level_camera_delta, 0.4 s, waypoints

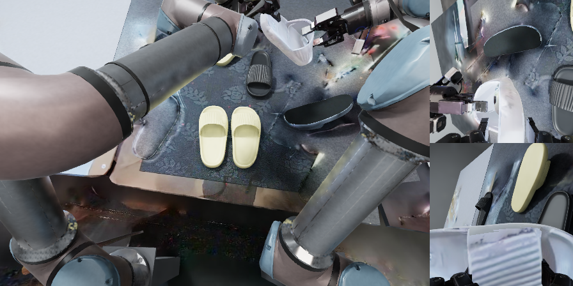R 292 511 629, -82 56 11, 57 79 22, 76. L 150 428 598, 72 66 20, -69 71 15, 50. Camera 760, -1 90 44, 100 1 0

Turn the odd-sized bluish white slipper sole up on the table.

R502500500500500500466 L504502501500500500450
